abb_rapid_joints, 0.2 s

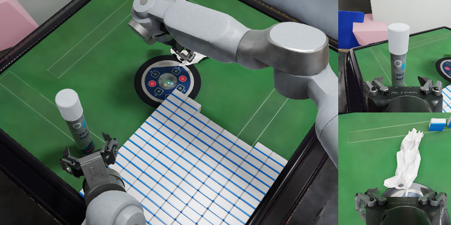R joints 5 61 -55 36 150 11 73, 665 -479 54, 10 -42 -90, -100 -4 -8, 101. L joints 20 -64 46 -102 -80 20 -59, 574 -78 149, 80 -30 -53, -35 -94 0, 84. Camera 137 76 987, 36 -36 -86, -70 -72 0
T_ROB_R: MoveAbsJ [5.0,61.2,-54.5,36.4,150.1,10.8,73.1], vmax, fine, tool0;
T_ROB_R: g_MoveTo 100.8;
T_ROB_L: MoveAbsJ [20.1,-64.0,46.3,-102.4,-80.0,19.8,-58.8], vmax, fine, tool0;
T_ROB_L: g_MoveTo 84.0;

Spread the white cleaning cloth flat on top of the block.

T_ROB_R: MoveAbsJ [3.2,64.3,-54.2,29.0,150.5,9.0,69.8], vmax, fine, tool0;
T_ROB_R: g_MoveTo 101.8;
T_ROB_L: MoveAbsJ [18.5,-66.2,46.0,-97.0,-80.0,20.2,-56.0], vmax, fine, tool0;
T_ROB_L: g_MoveTo 83.7;
